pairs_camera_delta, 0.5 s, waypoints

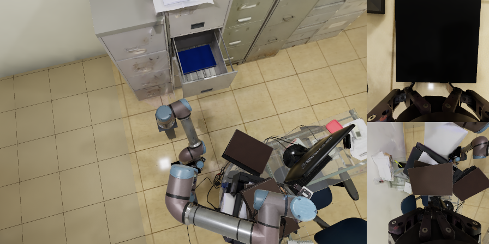R 504 406 901, 33 37 87, -26 -85 46, 1. L 187 507 2243, 5 22 97, -32 -92 23, 87. Camera 2306, 0 -24 -97

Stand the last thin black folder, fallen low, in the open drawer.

R: position x=+0 y=+0 z=+0 grip=-1 | L: position x=-31 y=+9 z=-31 rotation rx=-0.1 ry=+0.5 rz=+2.6 grip=+1
